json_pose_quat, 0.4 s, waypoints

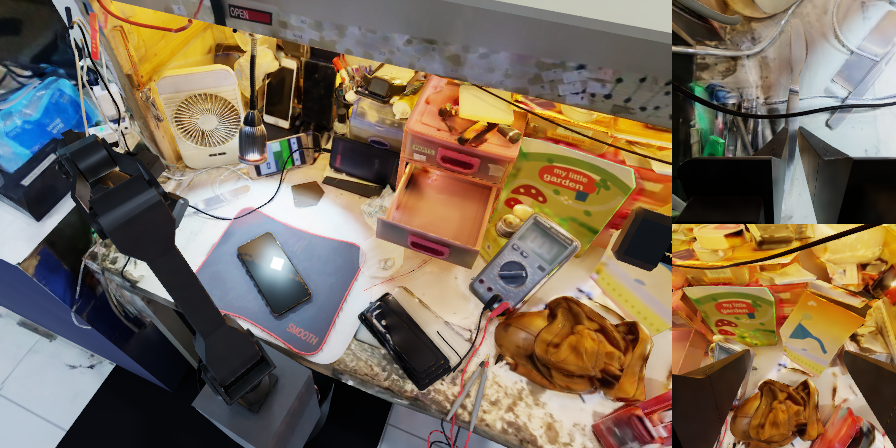R 348 -225 280, 77 1 -63, 2 -100 1, 86. L 200 597 22, 44 3 -90, 7 -100 0, 7. Camera -95 4 720, 50 30 -81, 49 -87 -2
{"right": {"position": [0.348, -0.225, 0.280], "rotation": [0.000, -0.904, -0.012, -0.428], "gripper": 0.086}, "left": {"position": [0.200, 0.597, 0.022], "rotation": [0.007, -0.974, -0.033, -0.224], "gripper": 0.007}}

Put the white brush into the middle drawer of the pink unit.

{"right": {"rotation": [0.000, -0.903, -0.012, -0.429]}, "left": {"position": [0.186, 0.587, 0.021], "rotation": [0.015, -0.972, -0.071, -0.224], "gripper": 0.000}}
